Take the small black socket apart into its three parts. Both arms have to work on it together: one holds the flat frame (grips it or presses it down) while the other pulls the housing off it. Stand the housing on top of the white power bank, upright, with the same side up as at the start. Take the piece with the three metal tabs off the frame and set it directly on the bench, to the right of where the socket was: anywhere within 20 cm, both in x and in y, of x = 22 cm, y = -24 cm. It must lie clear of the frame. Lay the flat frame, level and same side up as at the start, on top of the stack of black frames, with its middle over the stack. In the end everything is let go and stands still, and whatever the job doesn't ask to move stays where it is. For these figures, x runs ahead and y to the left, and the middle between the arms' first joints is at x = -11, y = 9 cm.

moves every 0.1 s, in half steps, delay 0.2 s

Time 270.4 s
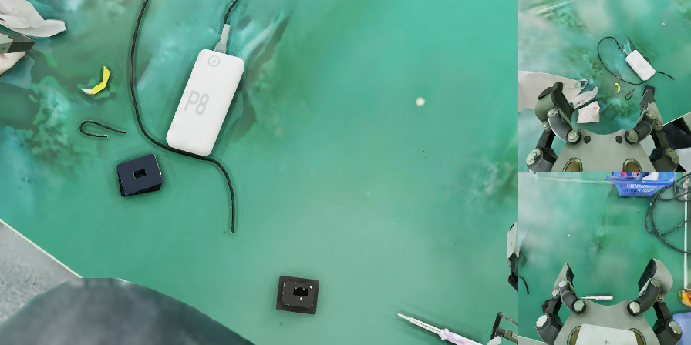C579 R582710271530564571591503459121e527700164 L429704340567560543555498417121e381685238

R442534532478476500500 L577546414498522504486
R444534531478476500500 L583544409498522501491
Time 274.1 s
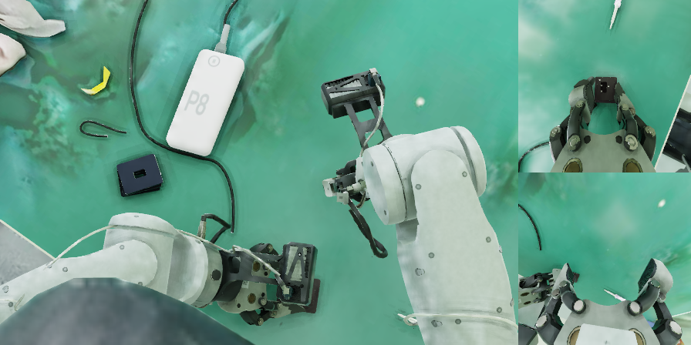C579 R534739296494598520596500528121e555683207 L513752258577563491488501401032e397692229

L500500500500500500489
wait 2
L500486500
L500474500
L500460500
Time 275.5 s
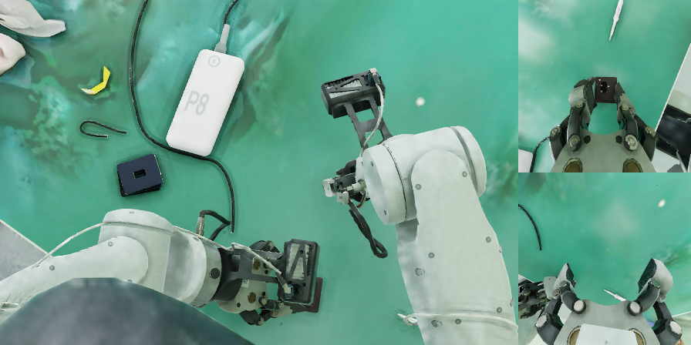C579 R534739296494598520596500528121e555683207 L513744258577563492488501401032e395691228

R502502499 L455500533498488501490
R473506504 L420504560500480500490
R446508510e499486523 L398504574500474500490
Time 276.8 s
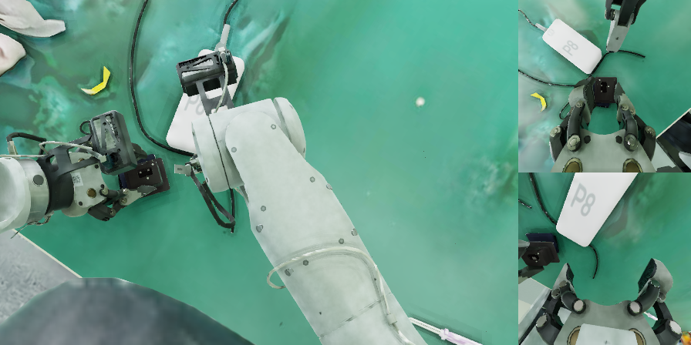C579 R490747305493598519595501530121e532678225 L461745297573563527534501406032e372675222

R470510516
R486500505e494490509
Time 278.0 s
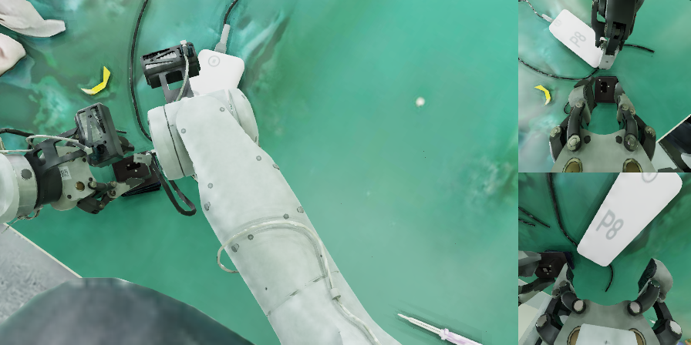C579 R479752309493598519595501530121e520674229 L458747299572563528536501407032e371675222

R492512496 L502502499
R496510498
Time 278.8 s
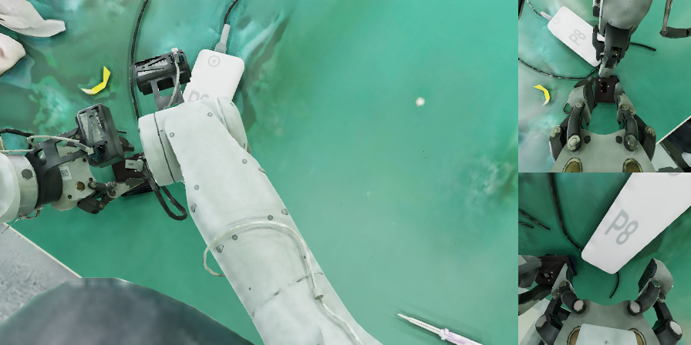C579 R477756308493598519595501530122e517674229 L458747299572564528536501407032e371675222

R503504498 L501460502
R501504497 L483468528500510500490
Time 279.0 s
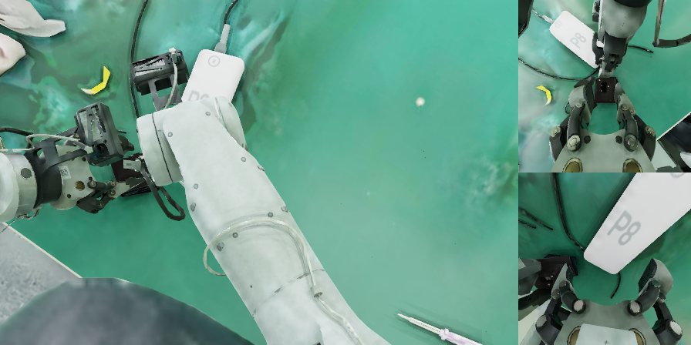C579 R476756309493598520595501530122e517673230 L458745299572563528535501406032e371674222

R501502497 L465480555500522500490
R505482497 L444492599502530503490
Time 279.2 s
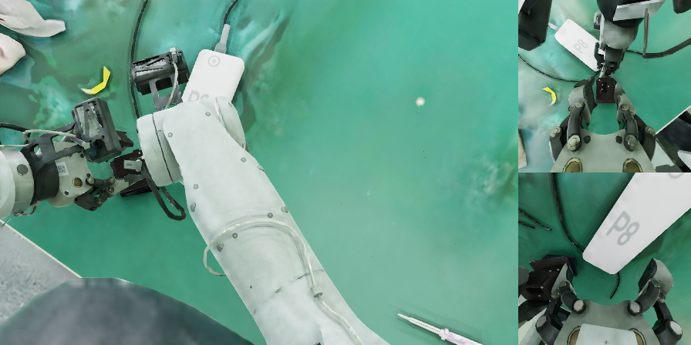C579 R477756309493598520595501530122e517673230 L458741300573563526534500406032e370674223

R508460494 L436496616504536502490
R488450493508498502483 L433496626504534502490e483460667
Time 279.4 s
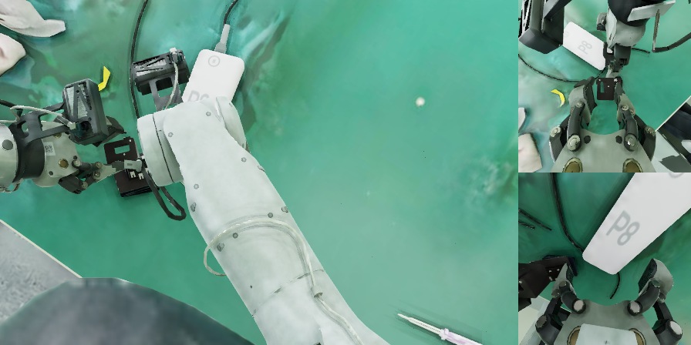C579 R477756308493598519595501530122e518674230 L454740305576563518523499403032e367673232

R465452488515498504483 L436500619502534503490e487424683
R429466466524496510460 L446506588502528506490
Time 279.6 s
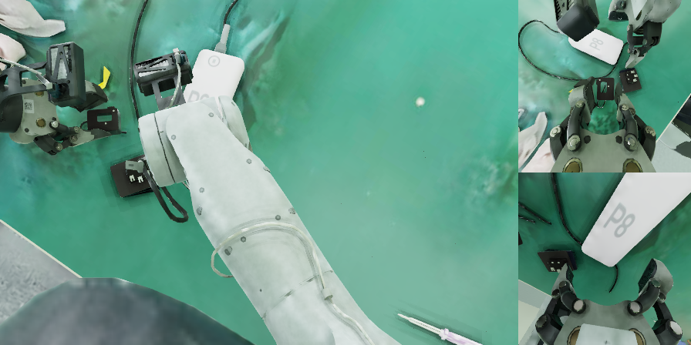C579 R478752307494598519595500530119e521674229 L448739317578562508510500401032e366671247

R402476453532496512460e522542458 L459506564502520506490
R408484451527496511460e508536463 L483504528501510502490
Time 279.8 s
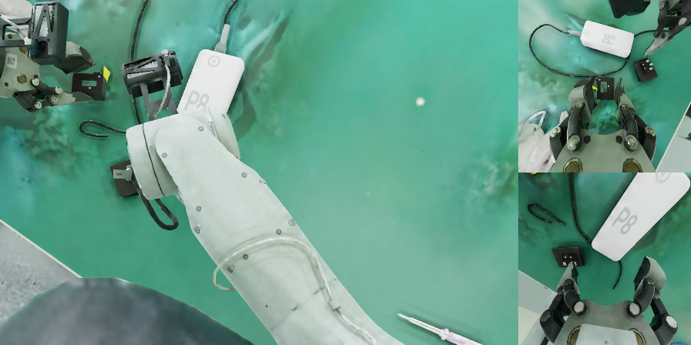C579 R473748306492596526596500530100e525677227 L442739327578562499498500400032e365664264

R430488461520496508471 L491502511
R462492480511498505484 L499504498e497482514
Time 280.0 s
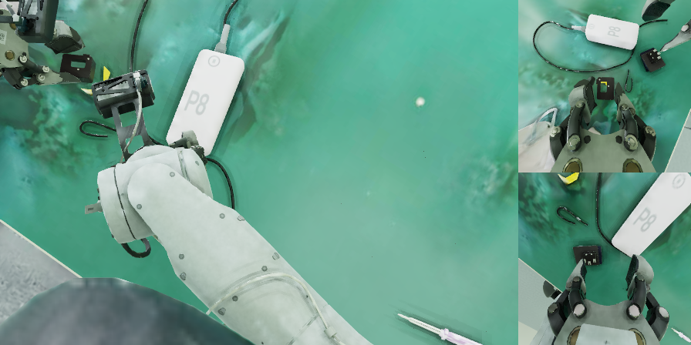C579 R464746301488592537595500530069e526681223 L439739332578563494492501400032e366660272

R483498490502498503494 Le497484514
R496496501
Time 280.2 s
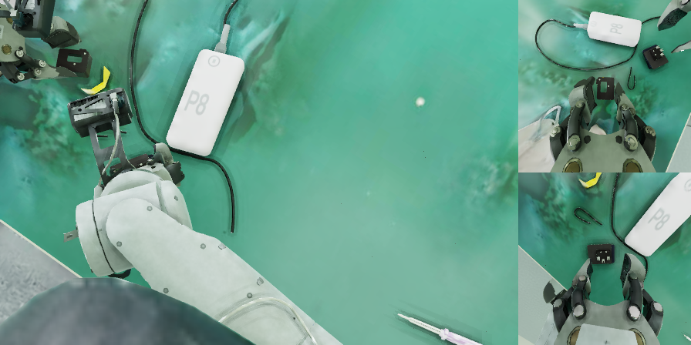C579 R459745298486590542595500531050e526683220 L439739333577563495492501400032e366659274

R496496501
R496494501
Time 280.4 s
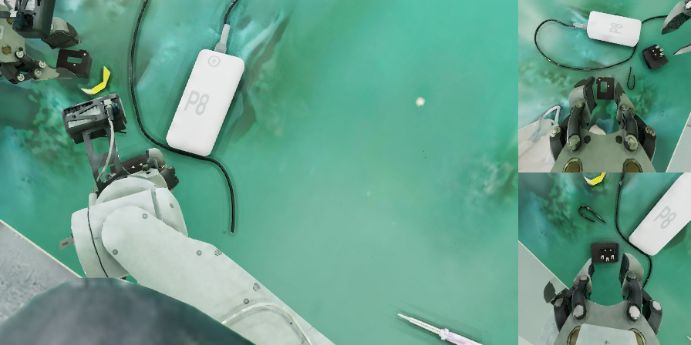C579 R458745298485589543595501531047e526684220 L438739333577563494492501400032e366657275

R496494501
R498496501
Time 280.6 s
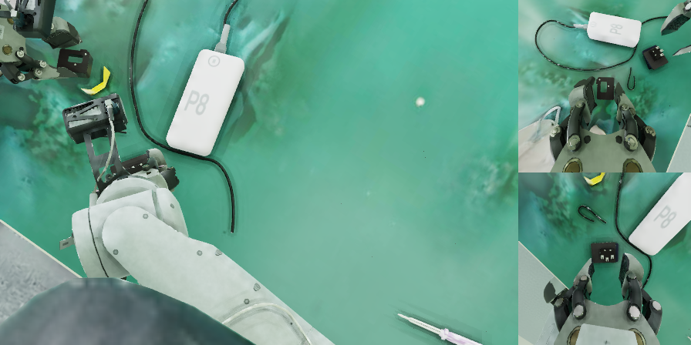C579 R458745297485589543595501531047e526684220 L439739333577563494492501400032e366657275

hold
hold
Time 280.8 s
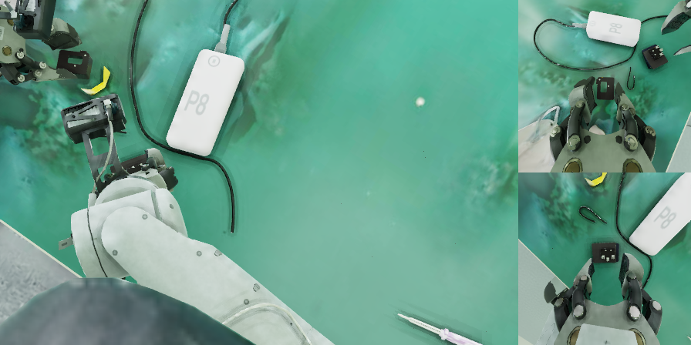C579 R457744298485589543595501531047e526684220 L438739333577563494492501400032e366657275

hold
hold
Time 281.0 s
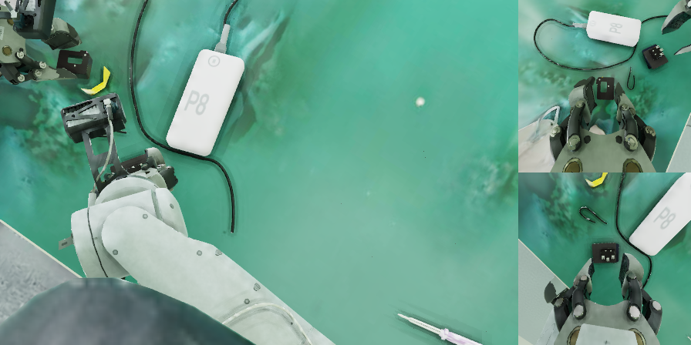C579 R457744298485589543595501531047e526684220 L438739333577563494492501400032e366657275

R500514507
R500530514
R501530509
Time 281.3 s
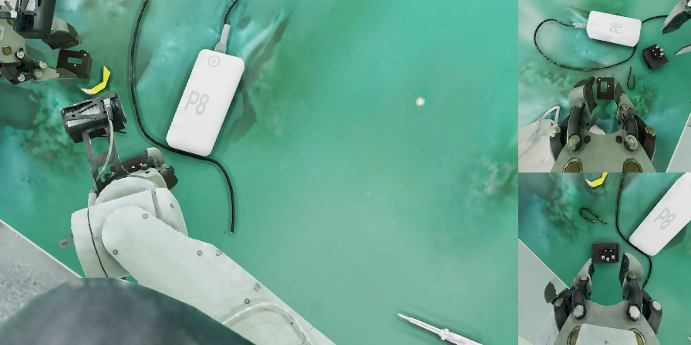C579 R457745298485589543595501531047e526684220 L438739333577563494492501400032e366657275

R499522503
R498518501
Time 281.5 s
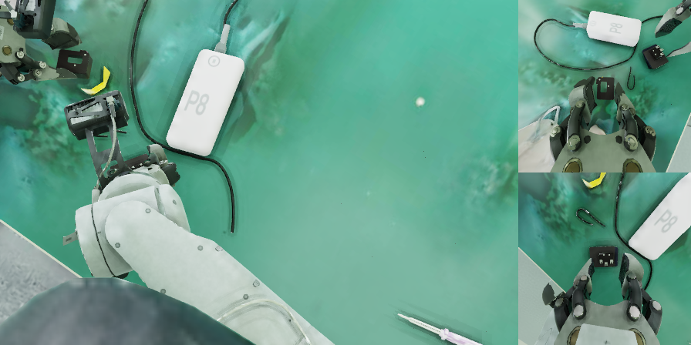C579 R458748300485589543595501531047e525684220 L438739333577563494492501400032e366657275

R499518498
R499510498498498501471
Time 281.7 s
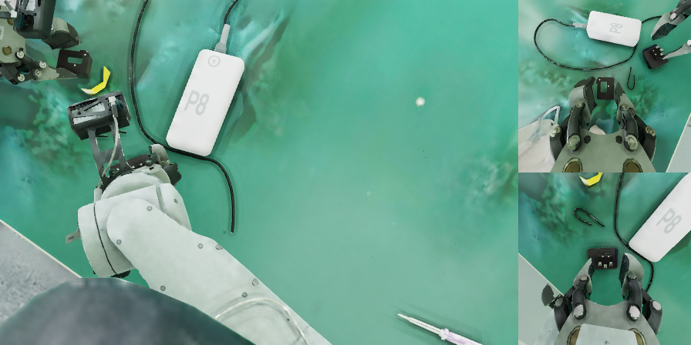C579 R458749300485589543595501531047e524684219 L438739333577563494492501400032e366657275

R498504497498498501471
R500502500500500500482
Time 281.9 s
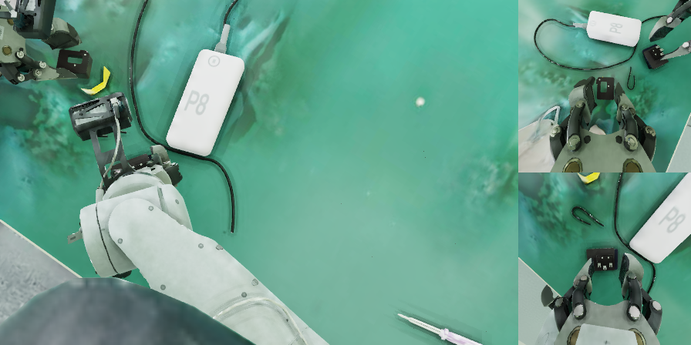C579 R458751300485589543595501531042e524684219 L438739333577563494492501400032e366657275

R500502500500500500487
R500502500500500500487
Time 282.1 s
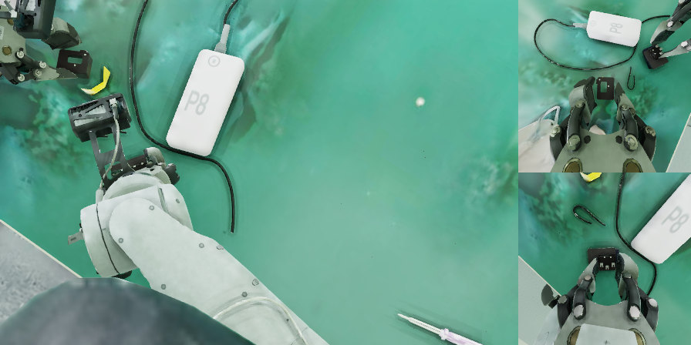C579 R458751300484589543595501532031e524685219 L438739333577563494492501400032e366657275

R500502500499500498487
hold
hold
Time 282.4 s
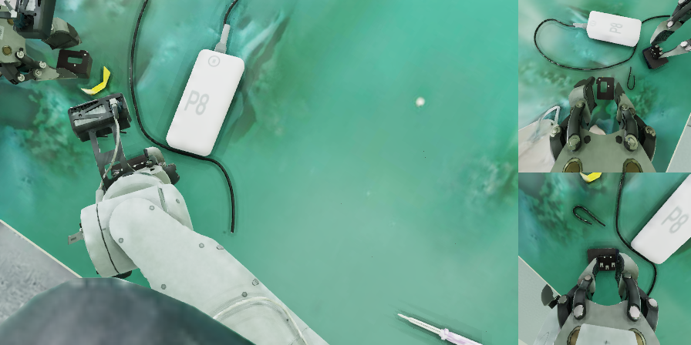C579 R458751300484589543595501532031e523684219 L438739333577563494492501400032e366657275

R502490499
R502482499
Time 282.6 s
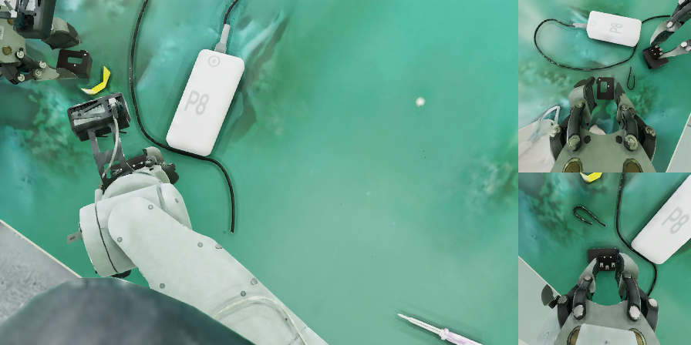C579 R457751300484589543595501532031e523684219 L438739333577563494492501400032e366657275

R499468503
R499462503
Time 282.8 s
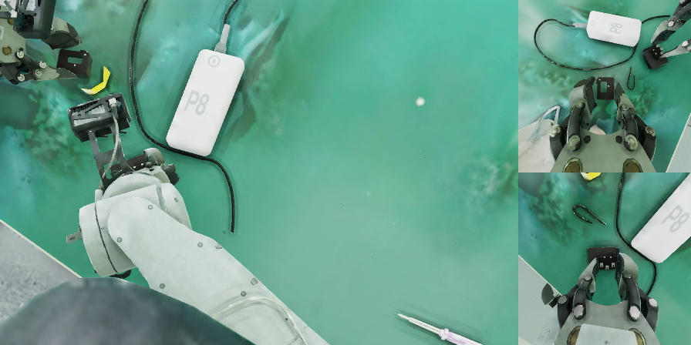C579 R458750299485589542595501532031e524684219 L438739333577563494492501400032e366657275

R499472506
R501488504
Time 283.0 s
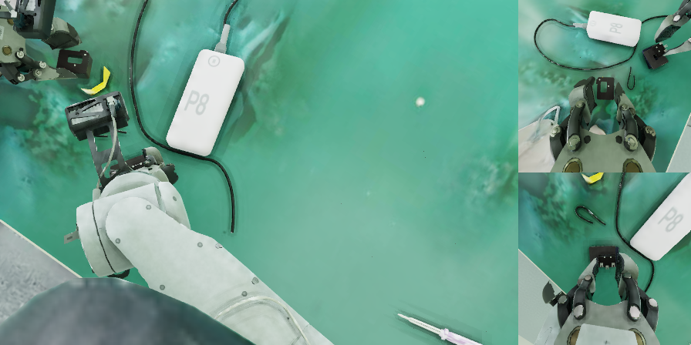C579 R458747299485590542595501532031e524684220 L438739333577563494492501400032e366657275

hold
hold
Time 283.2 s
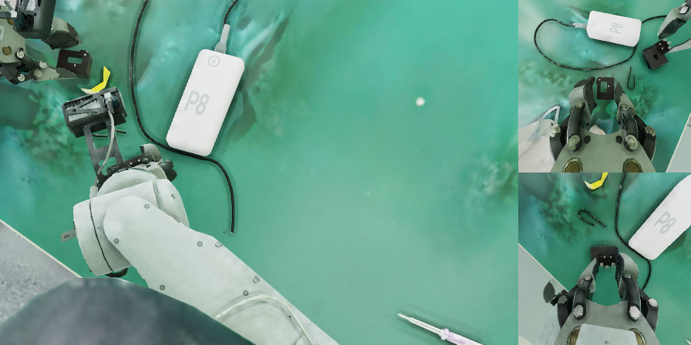C579 R457745300485589542595501532031e525683221 L438739333577563494492501400032e366657275

R521498495
R543498488 L502500499
R582502475500504500490
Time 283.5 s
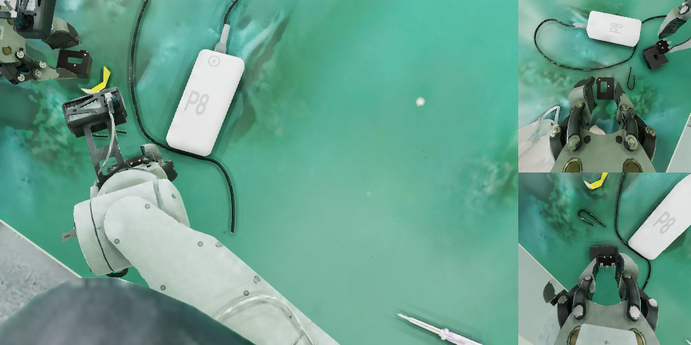C579 R458745299485589542595501532031e526683220 L438739333577563494492501400032e366657275

R608504467500506500490 Le498476518
R628506461500506500490 L527502494e503480522
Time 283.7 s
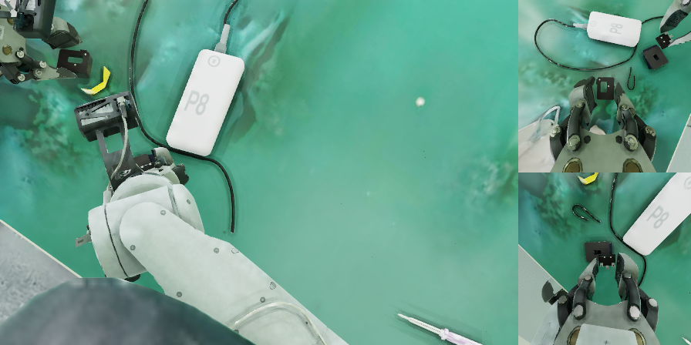C579 R463745298485589543595501532031e531684218 L438739333577563494492501400032e366657275

R633506457500506500490 L552504484498504501490
R636504458500506500490e589504417 L586502477499506498490
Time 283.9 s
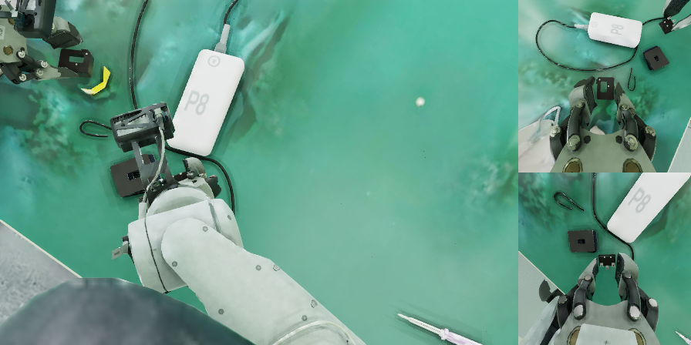C579 R474745294485589543595501530031e540685213 L439740333577563495492501400032e366655277

R634504459500506500490e579500414 L602502476
R632508456499508498490 L611498475499506496490
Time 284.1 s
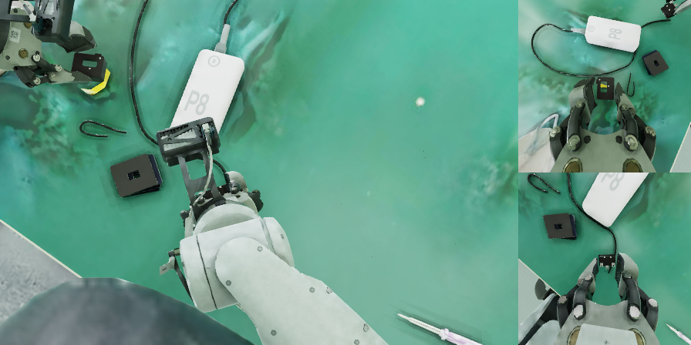C579 R488745290486589543596502529031e550686206 L445740332576564493491501400032e367656278

R632506456499506498490 L608500474499506498490e537524523
R632504456500506500490 L610500476499504498490e540520526
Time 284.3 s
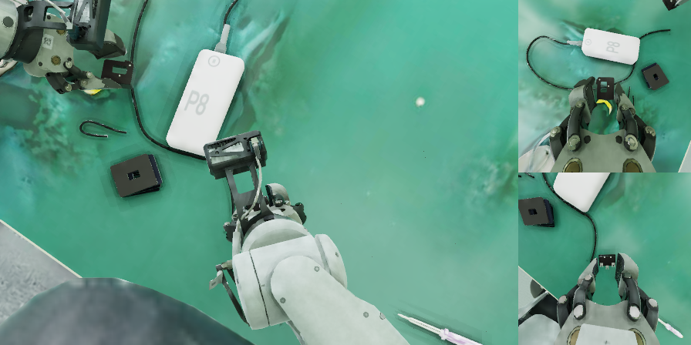C579 R501746286487589544596501527031e558685198 L456741329576564492489501401032e370660278

R636504455500506500490 L607502473499506498490
R635506453499506498490 L582510478
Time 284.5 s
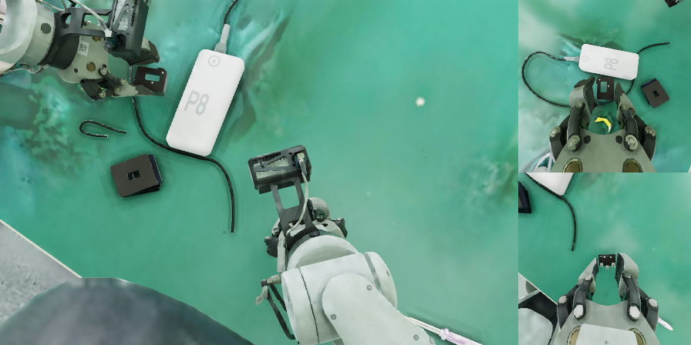C579 R513746282487589544597502525031e565683190 L466741327576564491487501401032e374663280

R636506455499508498490e537468419 L556516486501502497490
R626506457499506498490e527472426 L524522496
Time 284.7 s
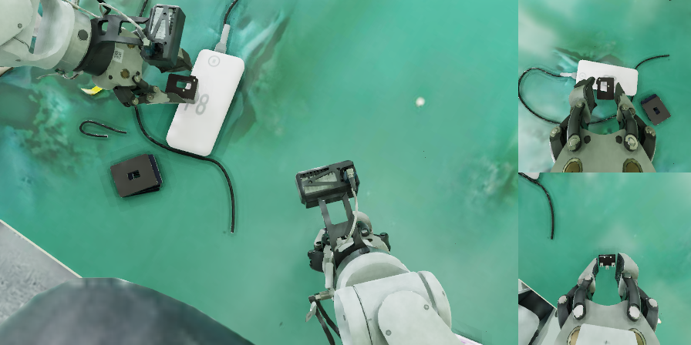C579 R526746277487589544597502524031e571679181 L476741324576564489485501401032e378666281

R617510459499506498490 L508520497e510492515
R592520468 L500512500497500499520e502484518
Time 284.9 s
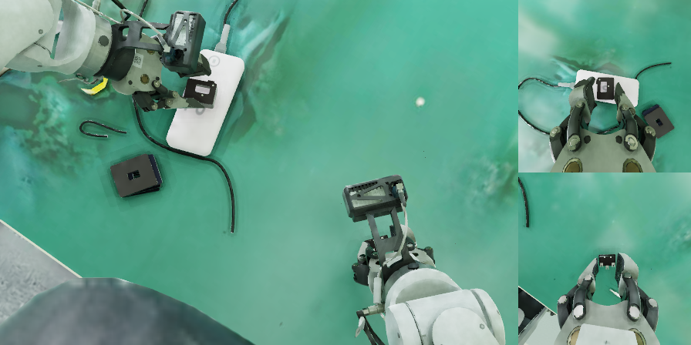C579 R540747273488589544597502522031e575676174 L481743324576564489484501401032e381669282

R574530474 L497506499498500501520
R547532480 L498502501500498500514
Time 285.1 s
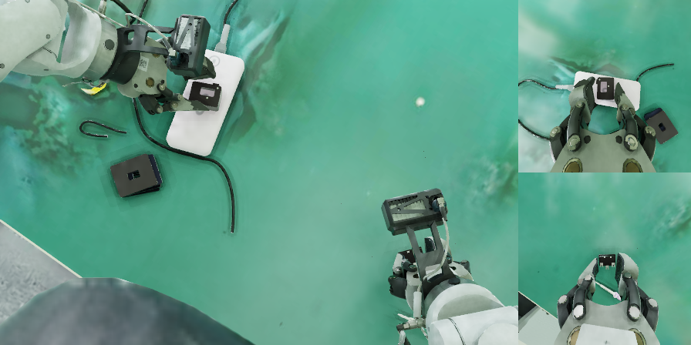C579 R550748270489589545598501521031e577673168 L482745323577563488484501401034e382669283

R536530485
R517524493 L487478499
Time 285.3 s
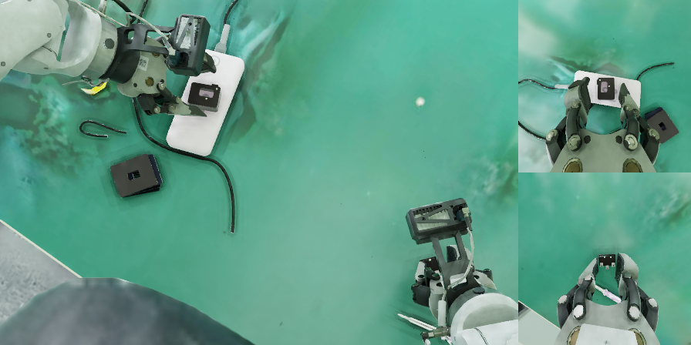C579 R556751268490589544598501521031e578672166 L481745324576563488484501401049e383668283

R505518497 L478454500e466452514
R497510499500502500520 L461440507e456436513
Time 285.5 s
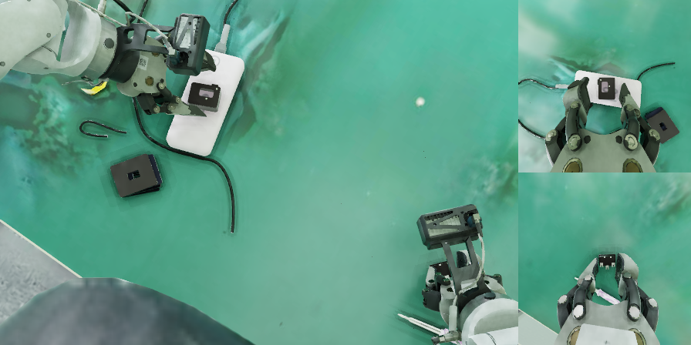C579 R559753267490589544598501520031e578671165 L481744323577563488484501401050e382667284

R496506501500500500520 L448436509
R496502501501500502515 L448446509
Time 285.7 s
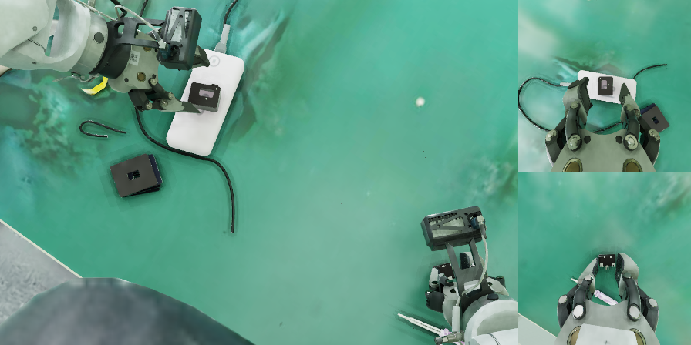C579 R560755266491589544598501520033e578672165 L479739324577563488485501401050e378662285

L454456507
R498482497 L475476503
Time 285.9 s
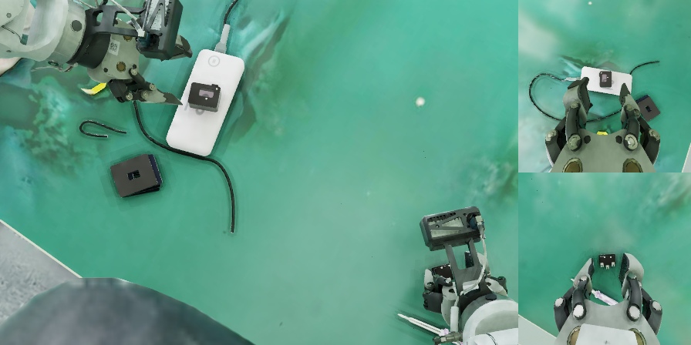C579 R560755267491589544598501519049e578672165 L473732325577563488484501401050e374656285

R498460497 L491494501
R504442488
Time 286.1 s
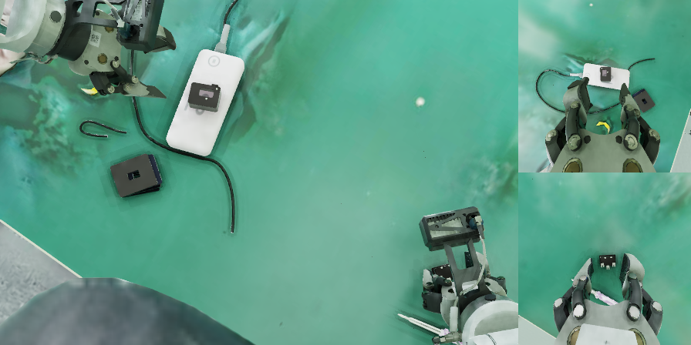C579 R560755266490589544598501520050e578672165 L469728326576563489484501401050e371652285

R509432477
R511442473 Le501488509
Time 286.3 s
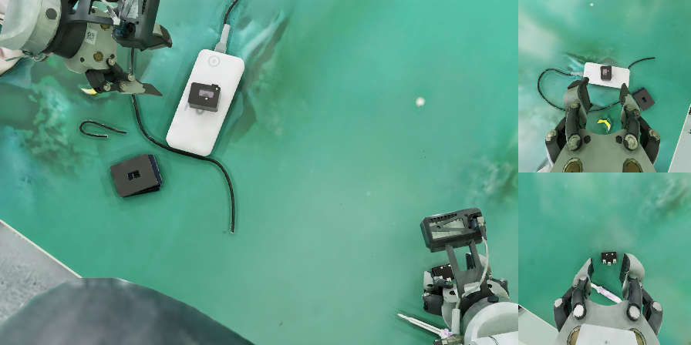C579 R559750265490589544598502519050e579670163 L469728326576564489484501401050e370651285

R509452474 Le501486509
R506474484
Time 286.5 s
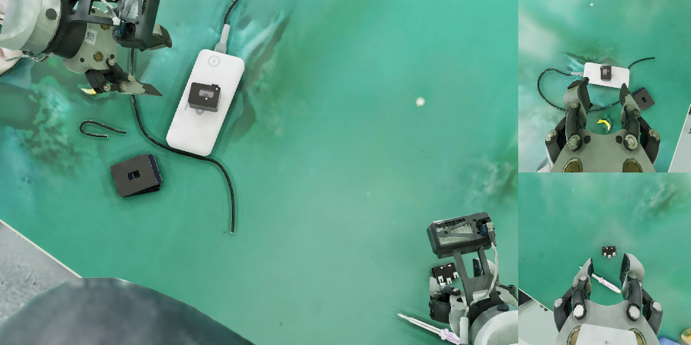C579 R560744263490589544598502520050e581666160 L469728325577563489484501401050e370651285

R504492495
Re494508499
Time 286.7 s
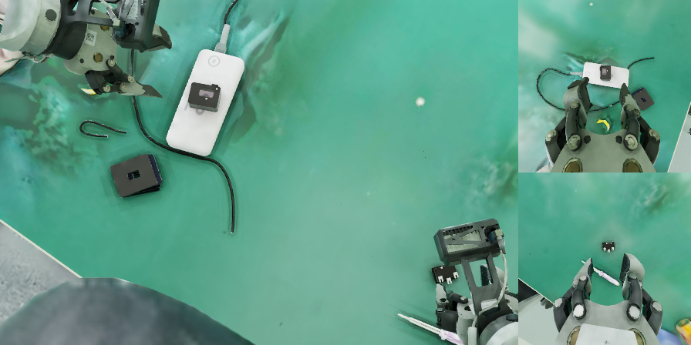C579 R561740261490589545598501519050e582664158 L469728325576564488484501401050e370650286

hold
R496500501
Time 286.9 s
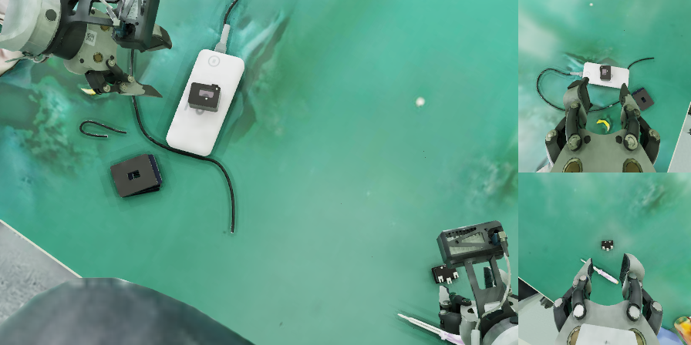C579 R561739260490589545598501519050e582663157 L469728325576563488484501401050e370650286

hold
hold
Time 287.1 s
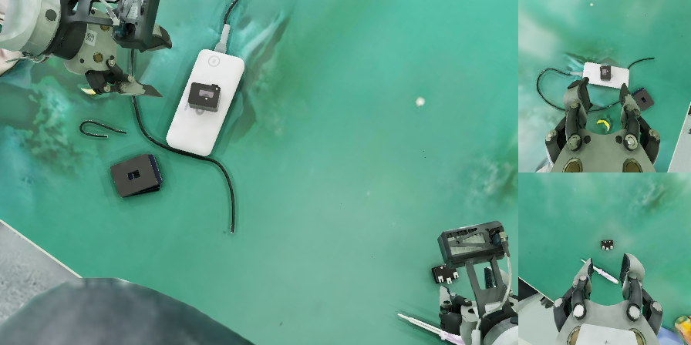C579 R561739260490589545598501519050e582664157 L469728325576563489485501401050e370650286

hold
hold
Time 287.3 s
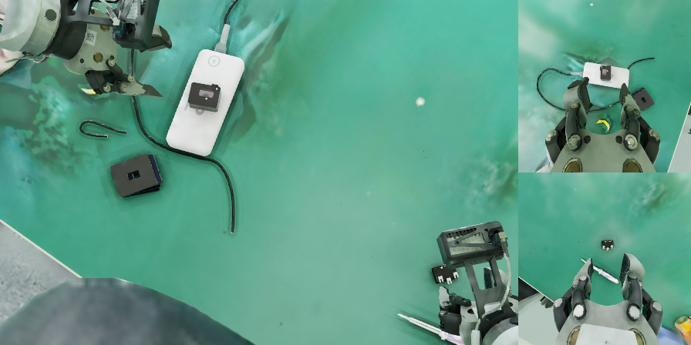C579 R561739260490589545598501519050e582664157 L469728325576563489485501401050e370649286

hold
hold
hold
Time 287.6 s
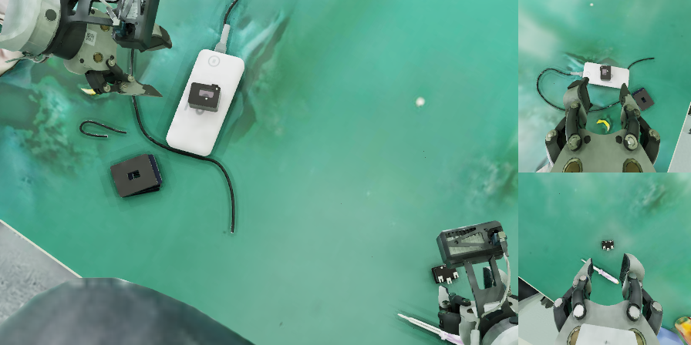C579 R561739260490589545598501519050e582664157 L469728325577563489485501401050e370649286

hold
hold
